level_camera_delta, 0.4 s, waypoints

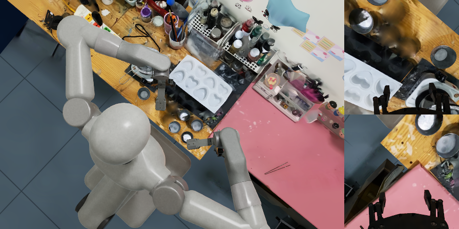R 198 1347 122, 0 100 0, -15 0 99, 70. L -43 1333 392, 0 100 0, -100 0 2, 70. Camera 1487, 0 98 19, 100 0 0

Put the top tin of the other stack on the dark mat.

R500500500500500500501 L401564489500500500500
